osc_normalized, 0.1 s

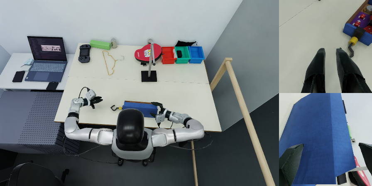R 229 -112 139, 44 86 -26, 53 -2 85, 80. L 297 240 128, 49 -71 -51, -82 -58 2, 14. Camera -186 -34 1072, 49 1 -87, 3 -100 1

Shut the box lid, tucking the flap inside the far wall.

[-0.007, 0.001, -0.023, 0.000, 0.000, 0.000, -0.95, 0.000, 0.000, 0.000, 0.000, 0.000, 0.000, 0.65]
